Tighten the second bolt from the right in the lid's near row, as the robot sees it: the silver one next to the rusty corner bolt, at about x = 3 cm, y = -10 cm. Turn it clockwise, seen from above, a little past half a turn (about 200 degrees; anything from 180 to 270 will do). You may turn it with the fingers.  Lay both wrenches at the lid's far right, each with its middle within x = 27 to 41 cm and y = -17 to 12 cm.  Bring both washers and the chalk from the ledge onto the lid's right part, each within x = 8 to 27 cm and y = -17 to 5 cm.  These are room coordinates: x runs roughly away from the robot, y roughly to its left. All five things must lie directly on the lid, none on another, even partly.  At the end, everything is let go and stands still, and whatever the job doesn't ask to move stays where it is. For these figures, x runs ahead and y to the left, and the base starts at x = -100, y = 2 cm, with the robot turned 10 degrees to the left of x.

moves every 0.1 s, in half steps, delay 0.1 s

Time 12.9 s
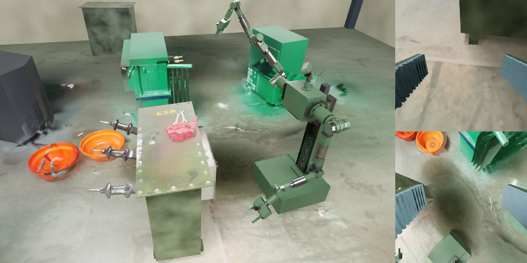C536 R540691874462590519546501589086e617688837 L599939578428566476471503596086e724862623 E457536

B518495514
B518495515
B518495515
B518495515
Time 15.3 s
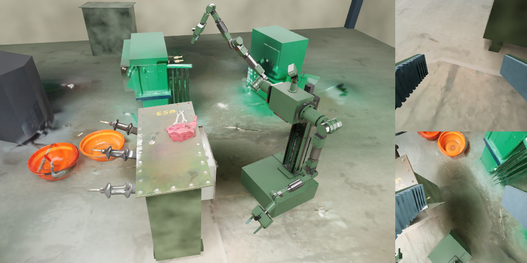C536 R489691836459590512530501595086e570688813 L597939554433566464455503589086e712862620 E457536

B518496514
B518496514
B518496515
B519496515
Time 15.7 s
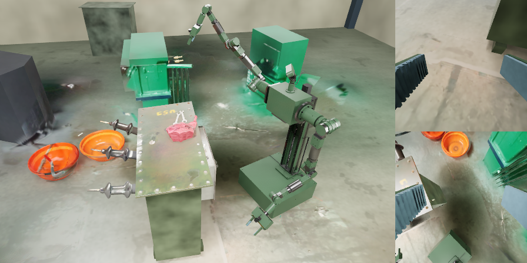C536 R481691829459590511527501596086e563688808 L596939550434566462453503588086e710862620 E457536

B519497515
B519497515
B519497515
B518496515
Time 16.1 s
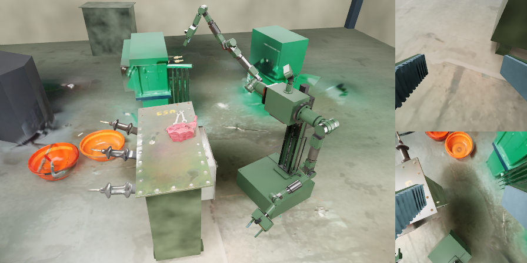C536 R473691822458590510525501597086e556688803 L597939546436566461450503587086e708862619 E457536

B518496514
B518496514
B518497514
B519497515
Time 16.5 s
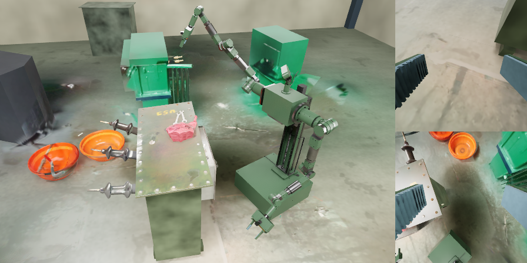C536 R466691815458590509522501597086e550688798 L597939543437566459448503586086e707862618 E457536

B519497515
B519497515
B518496515
B518496515
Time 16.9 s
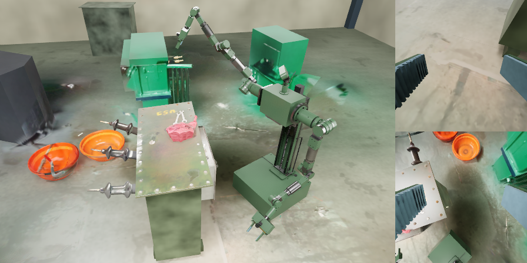C536 R458691806458590507519501598086e542688792 L597939538438566457446503584086e705862617 E457536

B518496515
B518497514
B519497514
B519497515
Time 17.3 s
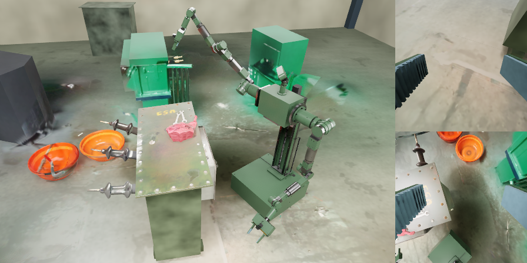C536 R451691799458590506516501599086e535688787 L598939534439566455443503582086e703862617 E457536

B519496515
B519496515
B518496515
B518496514
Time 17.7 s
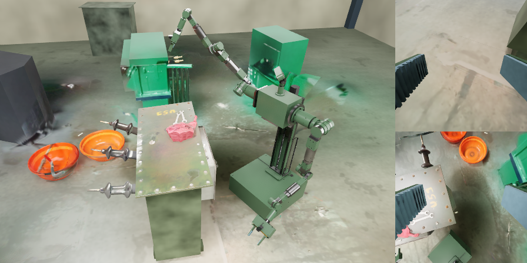C536 R444691790457590505513501599086e528688781 L598939530441566453441503581086e701862616 E457536

B518497514
B518497514
B519497515
B519496515
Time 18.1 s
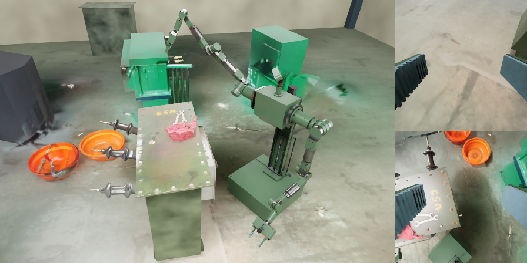C536 R437691782457590504511501599086e522688775 L599939527442566452439503579086e699862615 E457536

B519496515
B519496515
B518496514
B518497514
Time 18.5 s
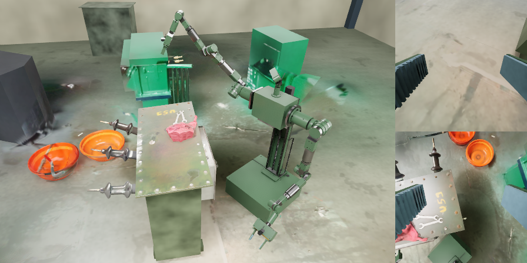C536 R431691773457590503508501600086e516688769 L600939523443566450436503577086e698862613 E457536

B518497515
B518497515
B519496515
B519496515
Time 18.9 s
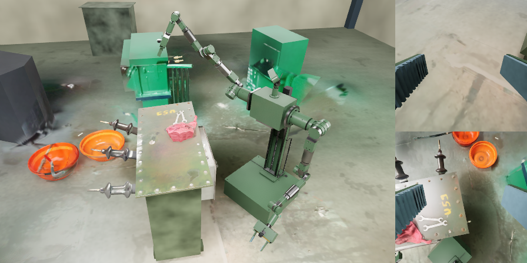C536 R425691764457590501505501600086e510688762 L601939519445566449434503575086e696862612 E457536

B519496514
B519496514
B519496514
B518497515
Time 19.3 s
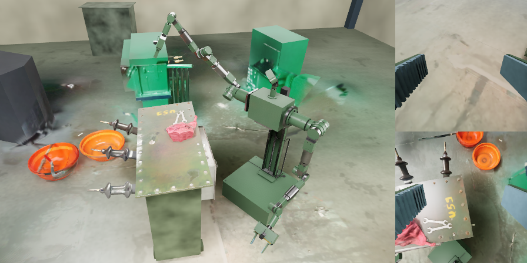C536 R419691756457590500502501600086e504688756 L602939515446566447432503573086e694862611 E457536

B518497515
B518497515
B518496515
B514497511
